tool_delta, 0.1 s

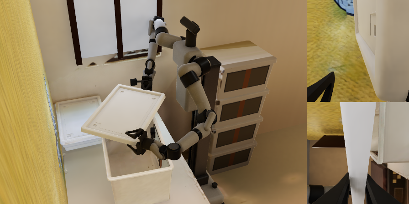R -51 1042 1648, -13 -1 -99, 0 100 -1, 20. L -122 1035 1190, -89 10 45, 8 100 -5, 71. Camera 1381, 0 56 83, 100 0 0

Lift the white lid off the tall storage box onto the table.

R499500491500505500480 L503496515501504501501
